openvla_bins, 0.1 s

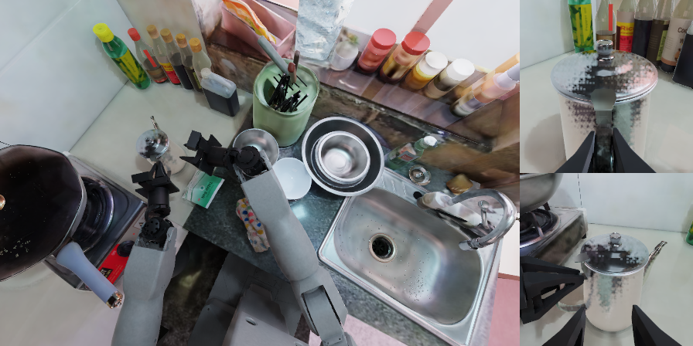R -220 -62 613, -94 -16 31, 25 -93 28, 37. L -325 -22 659, -23 -86 46, 97 -23 7, 14. Camera 741, -1 -29 -96

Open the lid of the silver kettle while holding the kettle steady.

118 122 131 128 124 122 104 128 128 128 128 128 128 0
